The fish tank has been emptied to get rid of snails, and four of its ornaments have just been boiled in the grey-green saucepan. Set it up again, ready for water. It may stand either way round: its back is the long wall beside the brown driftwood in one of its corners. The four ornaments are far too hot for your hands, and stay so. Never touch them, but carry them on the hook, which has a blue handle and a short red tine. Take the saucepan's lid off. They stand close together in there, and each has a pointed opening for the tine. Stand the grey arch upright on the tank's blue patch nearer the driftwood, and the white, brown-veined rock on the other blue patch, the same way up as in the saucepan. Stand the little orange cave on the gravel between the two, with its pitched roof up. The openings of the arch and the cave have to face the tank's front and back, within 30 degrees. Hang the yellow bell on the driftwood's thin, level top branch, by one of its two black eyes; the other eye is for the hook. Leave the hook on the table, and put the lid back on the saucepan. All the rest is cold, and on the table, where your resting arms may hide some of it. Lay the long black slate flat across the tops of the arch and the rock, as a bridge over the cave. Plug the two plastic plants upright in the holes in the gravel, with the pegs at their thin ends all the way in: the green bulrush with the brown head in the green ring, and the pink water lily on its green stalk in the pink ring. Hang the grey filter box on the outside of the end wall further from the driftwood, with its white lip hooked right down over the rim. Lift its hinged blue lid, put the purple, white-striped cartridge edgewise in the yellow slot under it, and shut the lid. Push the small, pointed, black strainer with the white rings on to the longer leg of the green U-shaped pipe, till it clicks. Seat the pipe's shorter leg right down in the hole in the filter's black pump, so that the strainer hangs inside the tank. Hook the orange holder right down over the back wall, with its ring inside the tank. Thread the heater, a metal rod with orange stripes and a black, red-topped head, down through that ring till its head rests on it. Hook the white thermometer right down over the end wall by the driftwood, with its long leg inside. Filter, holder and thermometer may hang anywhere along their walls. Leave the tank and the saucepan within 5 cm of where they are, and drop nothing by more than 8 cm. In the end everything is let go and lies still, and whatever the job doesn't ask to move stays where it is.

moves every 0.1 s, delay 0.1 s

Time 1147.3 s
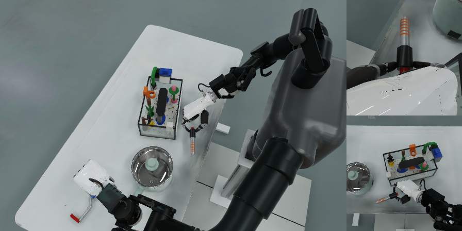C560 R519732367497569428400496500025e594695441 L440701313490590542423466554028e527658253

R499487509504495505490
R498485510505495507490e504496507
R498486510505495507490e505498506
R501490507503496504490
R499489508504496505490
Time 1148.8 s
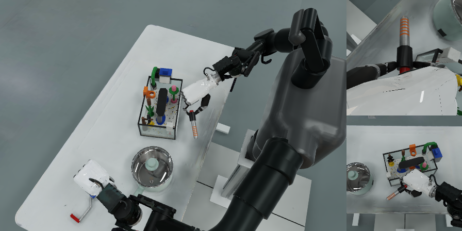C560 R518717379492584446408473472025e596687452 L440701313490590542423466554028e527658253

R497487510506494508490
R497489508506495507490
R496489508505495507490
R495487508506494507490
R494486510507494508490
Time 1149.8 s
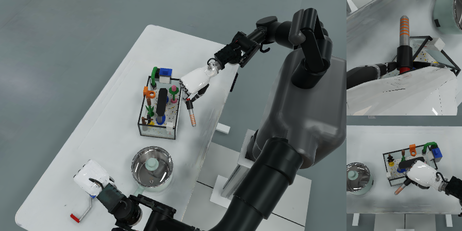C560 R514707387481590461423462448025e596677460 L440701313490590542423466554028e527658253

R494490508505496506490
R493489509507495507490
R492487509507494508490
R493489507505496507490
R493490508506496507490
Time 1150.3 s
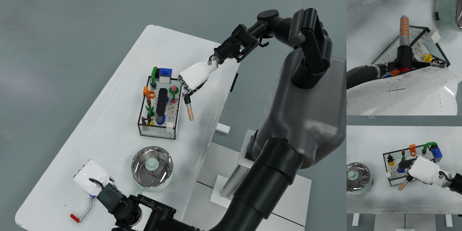C560 R512703391474592469433460437025e595671463 L440701313490590542423466554028e527658253

R492490508507495507490e496482507
R491488509507495507490e495480507
R491486509506496507490
R491489508506496507490
R490490508506496507490
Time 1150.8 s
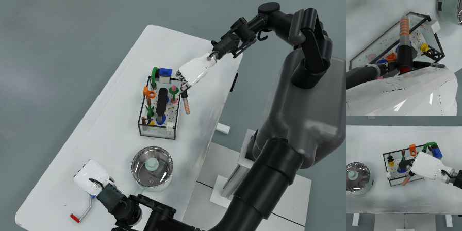C560 R509699395467592477443461428025e594664465 L440701313490590542423466554028e527658253

R490488508506496507490e495481504
R491489507506496507490e495479504
R487485509507497508490
R488488508507497507490
R488489507507496507490
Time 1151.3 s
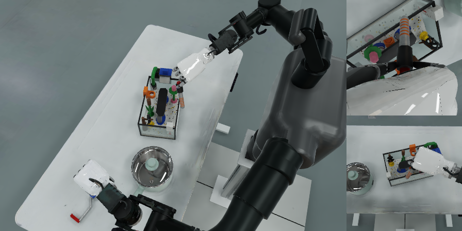C560 R504695399459590485452464420025e592658467 L440701313490590542423466554028e527658253

R489489507507496507490e494482501
R492491505504498505490e495481502
R488487506504499505490
R488490506506498505490
R487490505506498506490
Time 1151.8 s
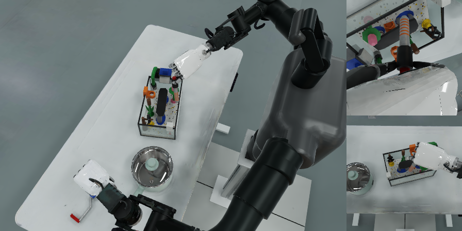C560 R499692402452587492458470414025e589652467 L440701313490590542423466554028e527658253

R487491503506497506490e491483498
R488492503506497505490e490480498
R484485504506499506490
R485490503506499505490
R486494502506499504490
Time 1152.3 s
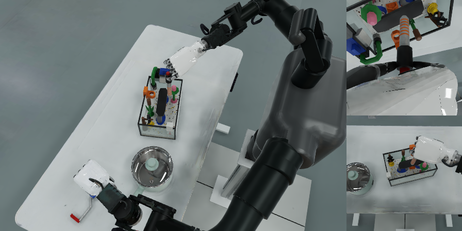C560 R493689405446584501463477410025e586646466 L440701313490590542423466554028e527658253

R486495502505499504490e488483494
R486495502505499504490e487479493
R483486501506499506490
R485493500506499504490
R487500500505500502490
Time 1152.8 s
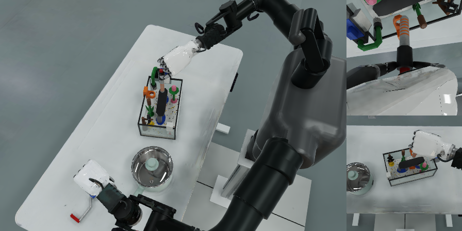C560 R486688408441580509464484408025e580641463 L440701313490590542423466554028e527658253

R487502500505501502490e486486490
R487502499505500502490e485483488
R485492496504499504490
R488497497504500502490
R491501499504500501490
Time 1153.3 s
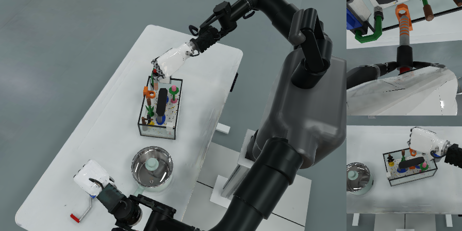C560 R480690409440578517463491408025e575637459 L440701313490590542423466554028e527658253

R494502498e490487490
R496504498502500501490e491485489
R494496495502500503490
R496500496
R497503498
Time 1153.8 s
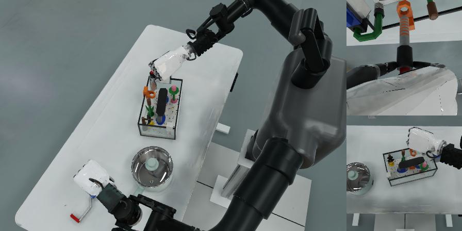C560 R478693410439576521462495408025e571633456 L440701313490590542423466554028e527658253

R498504498501500500490e492488489
R499504498e491484487
R495493494
R496497496501499501490
R498501497
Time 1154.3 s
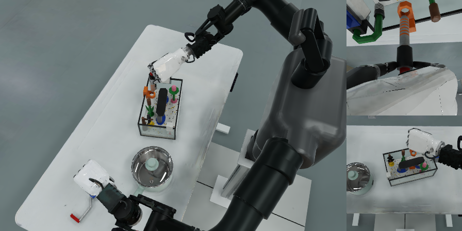C560 R477695410439576522462497408025e568630452 L440701313490590542423466554028e527658253

R499501497e494491490
R499501499501500501490e494489489
R496495495
R498498496
R499500497
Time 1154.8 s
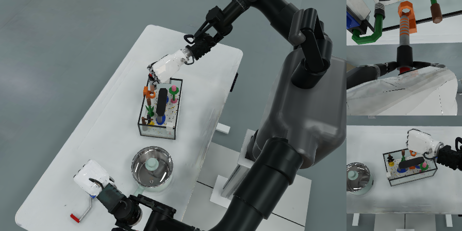C560 R476697410439576524461498408025e566628449 L440701313490590542423466554028e527658253

R499501498500500500490e495493491
R499502498e494492489
R497496494501499501490
R498498496
R498500498
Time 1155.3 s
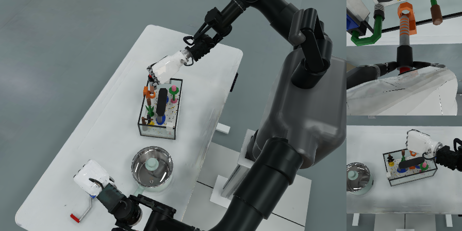C560 R476698410439576525461499408025e564626447 L440701313490590542423466554028e527658253

R498501499
Re496495492
R501501498e497495493
R499495494
R499497497
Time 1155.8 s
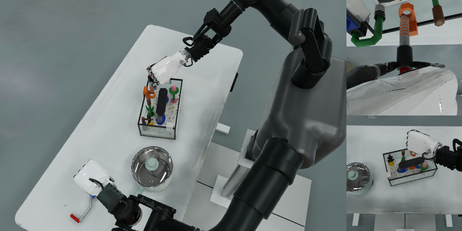C560 R475699410440576525461499408025e563625445 L440701313490590542423466554028e527658253

R500498498
hold
hold
R500503499500500501490
R500508499501499502490
R501514499
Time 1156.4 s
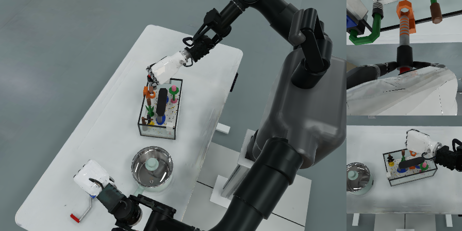C560 R475699410438575525461499408025e563626445 L440701313490590542423466554028e527658253

R500517500
R500514500e494504493
R501514500e493504492
R499511497
R499513498
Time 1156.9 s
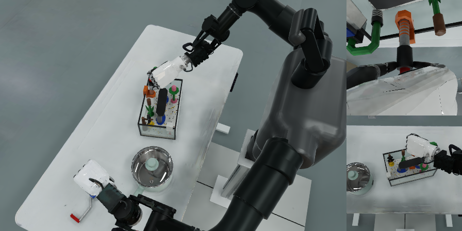C560 R475705410438574525462499408025e560629443 L440701313490590542423466554028e527658253

R500514500
R501509500
R501508500
R500509500
R500511500
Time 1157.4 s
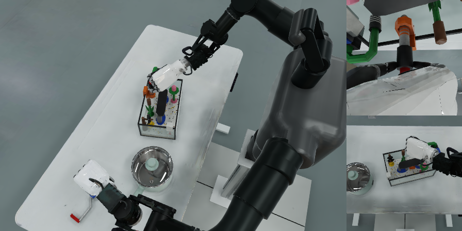C560 R475709409438574525462499408025e559632442 L440701313490590542423466554028e527658253

R500510500e496504494
R501508500e496502494
R500505497
R499504498
R500506500
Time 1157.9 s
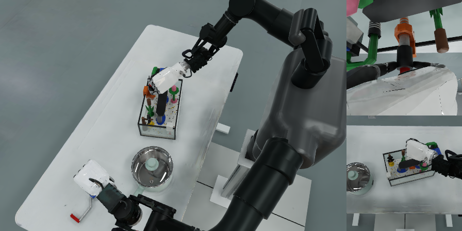C560 R475713409438574525462499407025e557634440 L440701313490590542423466554028e527658253

R500507500
R500505500
R500504500
R500504500
R501505500
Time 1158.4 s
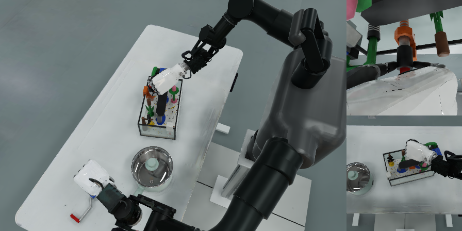C560 R475715410438574525462499407025e557636440 L440701313490590542423466554028e527658253

R501505500
R500505500
R500504500
R501503500
R501503500
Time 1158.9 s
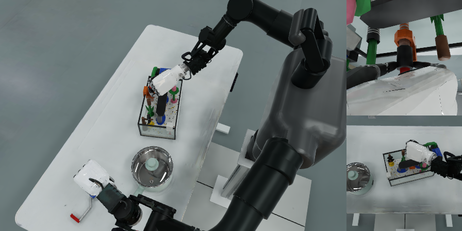C560 R475716410438574525462499408025e556637440 L440701313490590542423466554028e527658253

R500504500
R500504500
R501504500
R501504500
R500505500
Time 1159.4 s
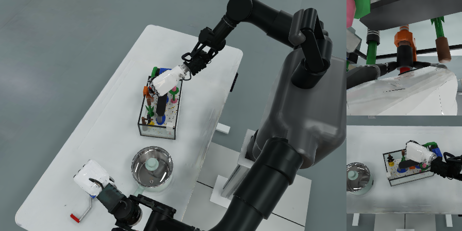C560 R475717410438574525462499407025e556638440 L440701313490590542423466554028e527658253

R500505500
R501504499
R501502500
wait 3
R500501500500500499525
R500501500500500499525
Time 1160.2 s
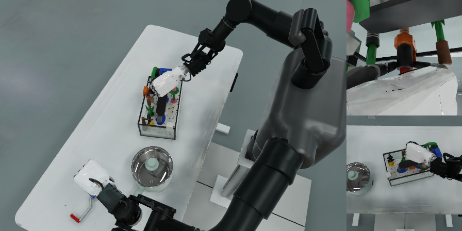C560 R475719409438574525462500407025e556639439 L440701313490590542423466554028e527658253

R499500500499500500518
hold
hold
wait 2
R500494500
R500488500
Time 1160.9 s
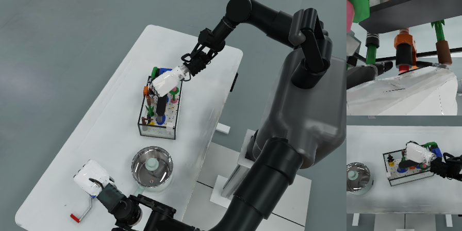C560 R475719409438575524462499407036e556638439 L440701313490590542423466554028e527658253

R499483501
R499482502
R499487501
R499488501
R500486501
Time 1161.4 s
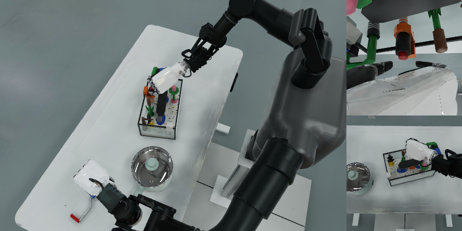C560 R475713409438575524462499407036e557633440 L440701313490590542423466554028e527658253

R499483502
R498482502
R499488501
R499494501
R499498501
